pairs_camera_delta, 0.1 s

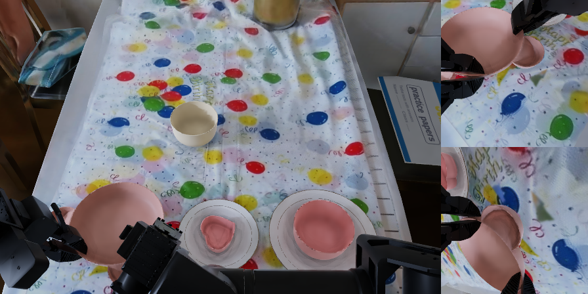R -118 168 720, -10 10 99, -84 -54 -3, 5. L -256 182 708, 37 47 80, -69 72 -10, 4. Camera 699, 0 -64 -77

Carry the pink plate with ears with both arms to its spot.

R: position x=+1 y=+5 z=+4 rotation rx=-0.3 ry=+0.2 rz=-0.1 grip=-5 | L: position x=-1 y=+3 z=+4 rotation rx=+0.0 ry=-0.1 rz=+0.1 grip=-4
